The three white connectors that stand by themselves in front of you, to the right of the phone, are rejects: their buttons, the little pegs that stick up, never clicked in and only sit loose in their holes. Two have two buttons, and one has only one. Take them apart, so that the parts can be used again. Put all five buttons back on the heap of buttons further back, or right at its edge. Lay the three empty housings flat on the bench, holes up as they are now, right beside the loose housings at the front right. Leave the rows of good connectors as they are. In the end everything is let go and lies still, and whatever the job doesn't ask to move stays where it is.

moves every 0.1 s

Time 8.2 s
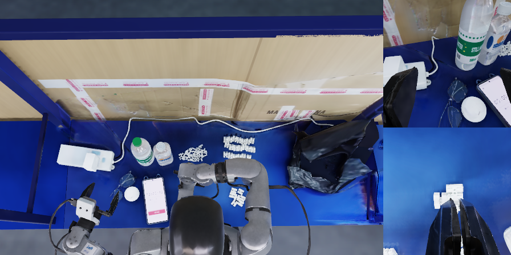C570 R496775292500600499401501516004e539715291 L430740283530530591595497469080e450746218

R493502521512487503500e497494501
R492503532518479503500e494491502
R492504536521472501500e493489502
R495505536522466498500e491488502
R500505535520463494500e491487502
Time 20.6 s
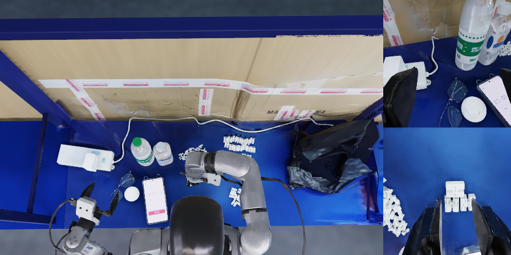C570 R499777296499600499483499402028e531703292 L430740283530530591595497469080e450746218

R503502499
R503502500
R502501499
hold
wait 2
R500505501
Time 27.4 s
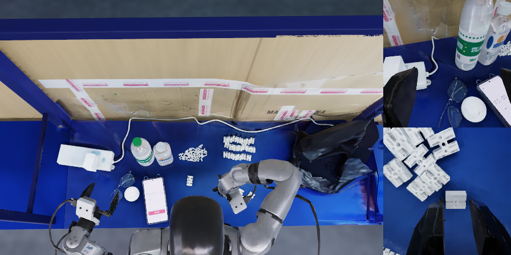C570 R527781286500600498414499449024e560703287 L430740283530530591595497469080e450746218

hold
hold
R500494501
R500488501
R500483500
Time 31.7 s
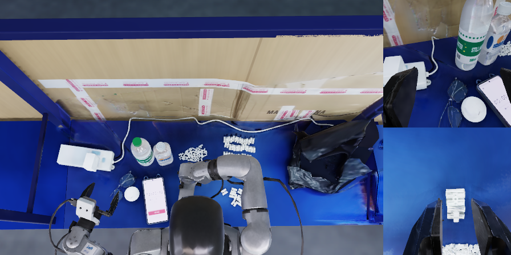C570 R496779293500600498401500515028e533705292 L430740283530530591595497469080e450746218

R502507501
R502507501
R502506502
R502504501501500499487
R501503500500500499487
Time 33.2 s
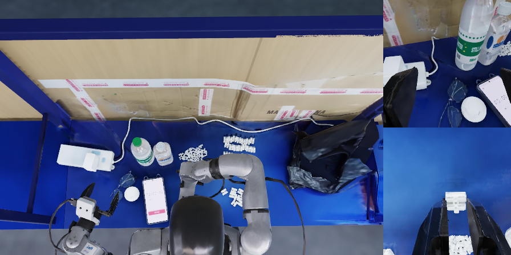C570 R496776293499600499401500515018e534702292 L430740283530530591595497469080e450746218

R499497499
R499497500
R499497500
R499497500
R499498500
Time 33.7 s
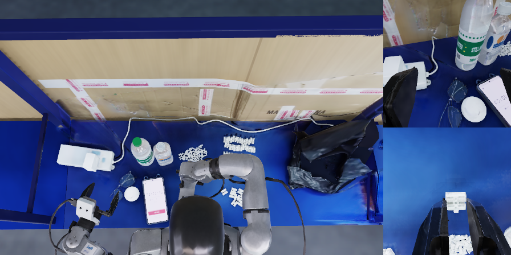C570 R496775293499600498401500515018e534702292 L430740283530530591595497469080e450746218

hold
hold
hold
R506501503501500499500e502498500
R521503508502503499500e511493500
R542507512502507498500e522488499
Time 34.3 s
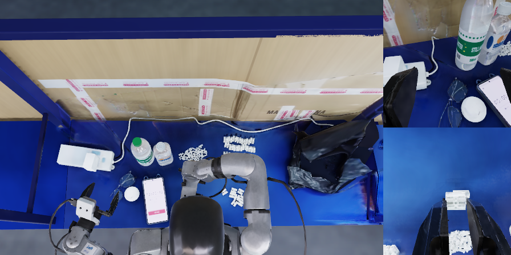C570 R500775296500600500402500518018e537700292 L430740283530530591595497469080e450746218

R560509510501511497500e531484497
R570510503500514497500e536482494
R572509494498516499500e537482490
R566507485497517500500e535484488
R553505481496516501500e528487488
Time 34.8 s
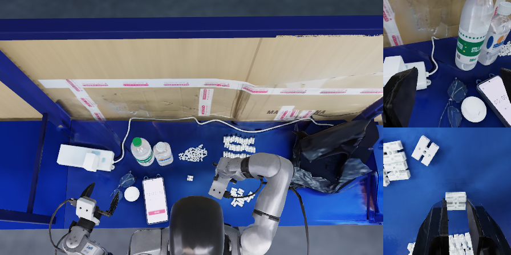C570 R528777298500600502409499541018e552692289 L430740283530530591595497469080e450746218

R535505481496511501500e518493491
R518504488497505500500e508497496
R508503492
R505502496
R504502496
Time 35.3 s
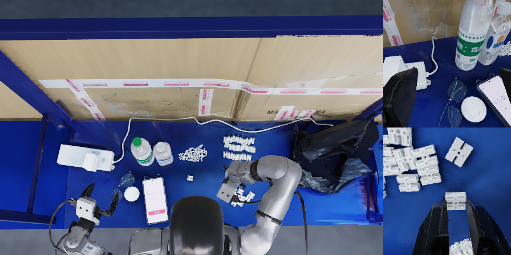C570 R534777295499600500412499548018e556691287 L430740283530530591595497469080e450746218

R504502497
R504502497
R503502498
R502501498
hold
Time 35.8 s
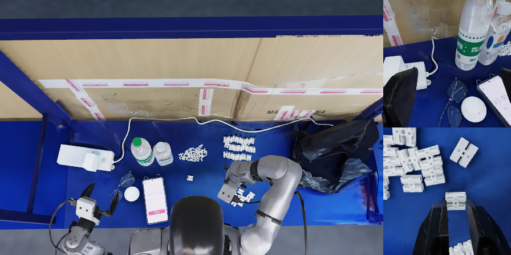C570 R535778294500600499412500548018e556691287 L430740283530530591595497469080e450746218

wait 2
R499503500
R499506500
R498508500
R498506502e506511500
R499504502e508510499
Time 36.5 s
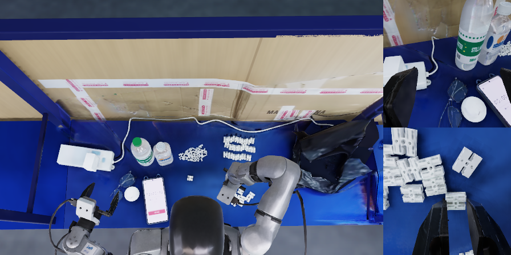C570 R534780292499600497412501548018e556693287 L430740283530530591595497469080e450746218

R499503504
R498501505502499500506
R499501504501500500506
R499500502
hold
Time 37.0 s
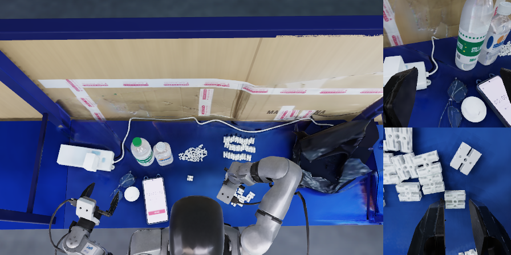C570 R534781294499600498412500548023e558694287 L430740283530530591595497469080e450746218

hold
hold
R499494501
R499488501
R499483501
R499489499e508495495
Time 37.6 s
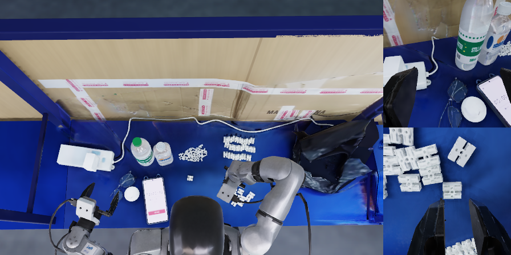C570 R534778295500600499412500548023e558692286 L430740283530530591595497469080e450746218

R499495498e506500497
R499499499
hold
hold
hold
R497499502501499499500e498500501
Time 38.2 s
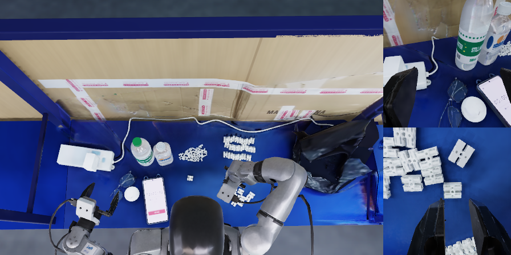C570 R534776294499600498412500548023e559693286 L430740283530530591595497469080e450746218

R488500508501495498500e490503506
R475502514502491498500e479507512
R460502519502487498500e470512515
R448501519502486499500e464515514
R439499515502486500500e460517512
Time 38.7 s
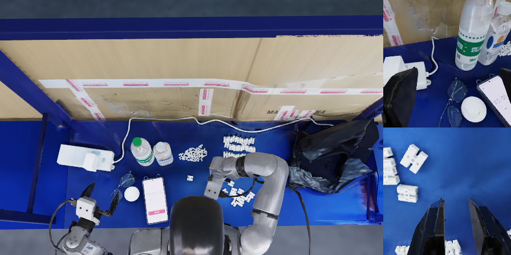C570 R519778298503600499405503531023e548697290 L430740283530530591595497469080e450746218

R436497508501488502500e460516508
R439495502500490503500e463515504
R449494497499493503500e470512501
R466494498499496503500e481508500
R483496500e492503500
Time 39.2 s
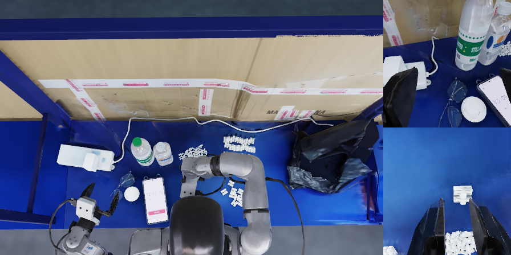C570 R498777297501600499402501517023e534703292 L430740283530530591595497469080e450746218

R493497502
R496498501
R496499500
R496499500
R497499501
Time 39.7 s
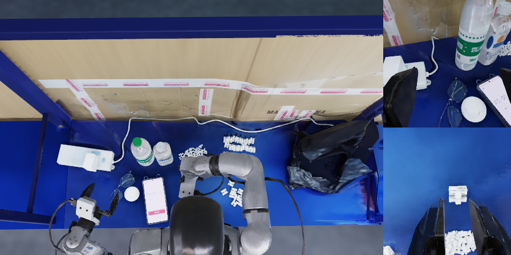C570 R497777297500600498401501517023e534703292 L430740283530530591595497469080e450746218

R498499501
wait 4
R500501500
R500503500
R500505500
R501506500
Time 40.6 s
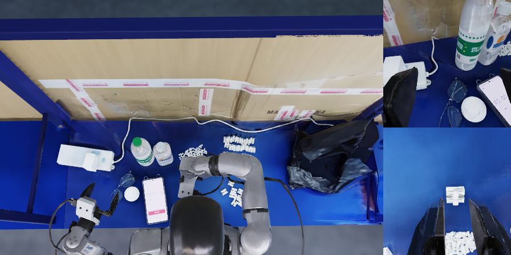C570 R496777297500600498402500518023e533704292 L430740283530530591595497469080e450746218

R502506501500499499500
R502505501
R502505501
R502504501
R502503500
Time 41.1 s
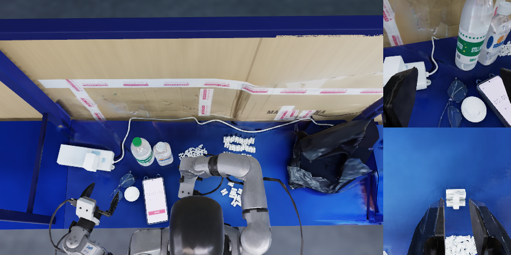C570 R496779298500600498401500517023e533705292 L430740283530530591595497469080e450746218

R501502500
hold
R502501500
R502501501
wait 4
R500500500500500500483
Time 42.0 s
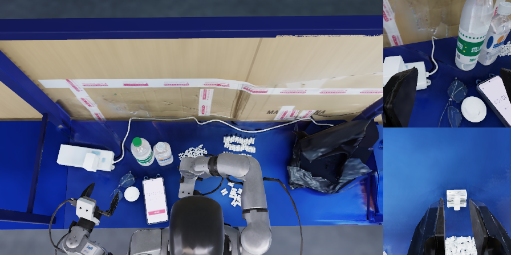C570 R496779298501600498401501517023e533705292 L430740283530530591595497469080e450746218

R500500500500500500483
R500500500500500500492
hold
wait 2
R500497500
R500494500
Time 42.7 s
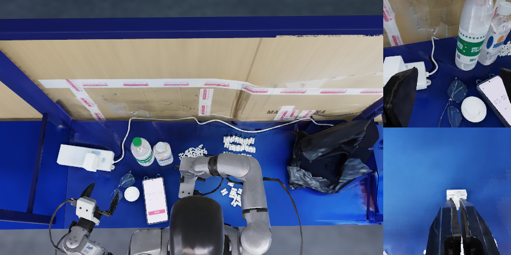C570 R497779298501600498401501517004e533705292 L430740283530530591595497469080e450746218

R500488500
R499483500
R498486499
R498492498
R498496498
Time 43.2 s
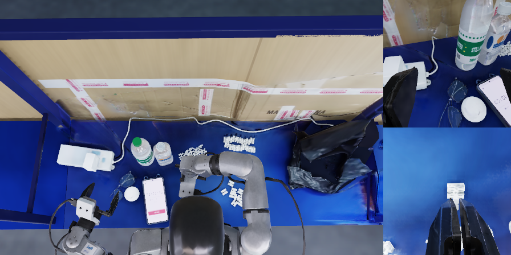C570 R497775298501600499401501516004e534702292 L430740283530530591595497469080e450746218

R498497500
R498497500
R498497500
R499498500
hold
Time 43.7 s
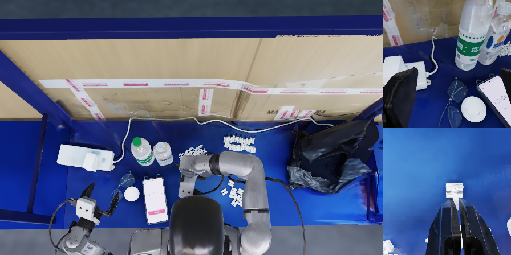C570 R496775298500600498401501516004e534702292 L430740283530530591595497469080e450746218

hold
hold
R503502514503506501500e501500500
R511508545511520503500e502503500
R524510574519531503500e503505500
R529507573519529502500e503505500
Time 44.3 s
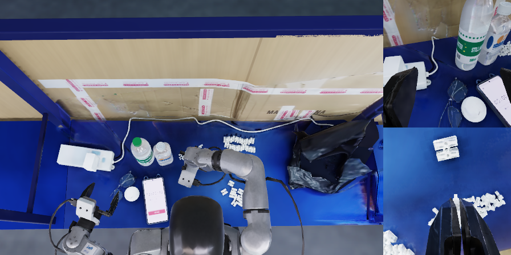C570 R500776313498599512408494538004e534702292 L430740283530530591595497469080e450746218

R521504543512517500500e502503500
R511502517505507500500
R505502505
R504502502
R503502501
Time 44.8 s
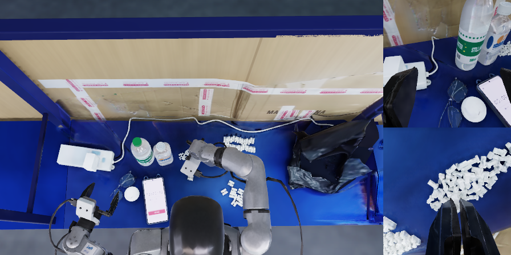C570 R503777320499598519412490546004e535703292 L430740283530530591595497469080e450746218

R503502501
R503502501
R502501501
hold
hold
hold
